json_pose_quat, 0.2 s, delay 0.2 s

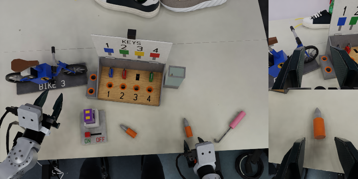R 172 -237 31, 81 14 -57, 17 -99 0, 43. L 297 166 205, 93 -30 -19, -31 -95 0, 35. Camera 133 -46 835, 27 -1 -96, -3 -100 0
{"right": {"position": [0.172, -0.237, 0.031], "rotation": [0.041, -0.882, -0.074, -0.464], "gripper": 0.043}, "left": {"position": [0.297, 0.166, 0.205], "rotation": [0.099, 0.764, -0.118, 0.627], "gripper": 0.035}}

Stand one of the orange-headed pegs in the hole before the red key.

{"right": {"position": [0.187, -0.235, 0.021], "rotation": [0.046, -0.881, -0.084, -0.464], "gripper": 0.042}, "left": {"position": [0.298, 0.167, 0.205], "gripper": 0.036}}
